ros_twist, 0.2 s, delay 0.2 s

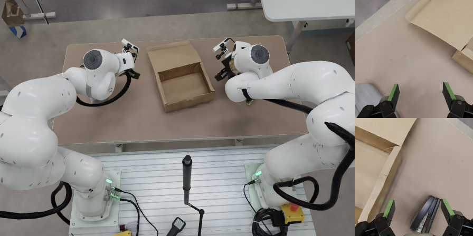R 464 -217 107, 45 19 -87, 61 -78 14, 82. L 470 227 131, 48 -19 -86, -53 -84 -10, 81. Camera -272 22 1138, 43 -1 -90, -5 -100 -2

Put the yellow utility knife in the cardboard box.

right_twist: {linear: {x: -0.044, y: -0.097, z: -0.037}, angular: {x: 0.22, y: 0.43, z: -0.75}}
right_gripper: {position: 0.056}
left_twist: {linear: {x: 0.006, y: 0.138, z: -0.002}, angular: {x: -0.12, y: 0.45, z: 0.56}}
left_gripper: {position: 0.081}
